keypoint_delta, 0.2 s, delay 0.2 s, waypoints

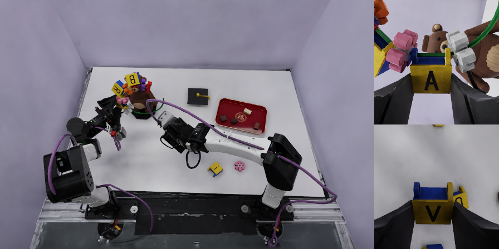R -17 833 430, -28 77 57, 65 -29 71, 42. L -271 727 540, 74 -7 67, 19 97 -11, 43. Camera 949, 0 86 52, 100 0 0

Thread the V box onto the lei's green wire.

R502435555501456563444412537 L501499499491458506507542496
